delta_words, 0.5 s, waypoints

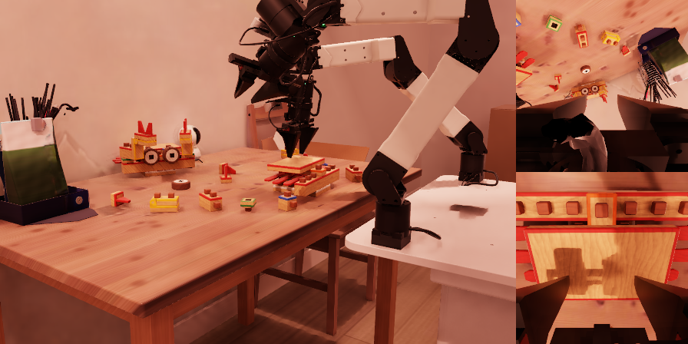R 103 228 1325, -8 100 4, -51 -1 -86, 70. L -23 62 1019, -55 64 53, -82 -29 -50, 40. Camera 334, 0 21 98, 100 0 0

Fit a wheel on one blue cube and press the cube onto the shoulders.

R left 1 up 18 near 38 tipnear 2 ccw 16 tipleft 5 close 16 L right 0 tipaway 0 open 1
